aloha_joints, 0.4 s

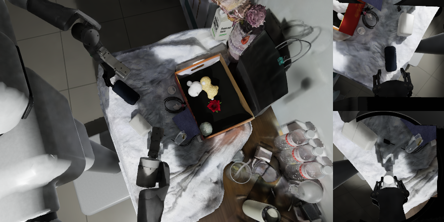R joints 55 59 -95 -126 81 61 -25, 244 -144 70, 8 16 -98, 86 -50 -1, 39. L joints -75 91 108 -136 -52 49 -14, 233 235 120, 14 -27 -95, -87 -50 1, 72. Camera 267 -220 969, 11 27 -96, 92 -39 0
[-1.305, 1.585, 1.880, -2.375, -0.903, 0.860, -0.246, 0.99, 0.967, 1.036, -1.649, -2.195, 1.407, 1.067, -0.438, 0.54]

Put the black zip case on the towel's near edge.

[-1.305, 1.585, 1.880, -2.375, -0.903, 0.860, -0.246, 1.00, 1.015, 1.017, -1.712, -2.177, 1.418, 1.041, -0.447, 0.86]
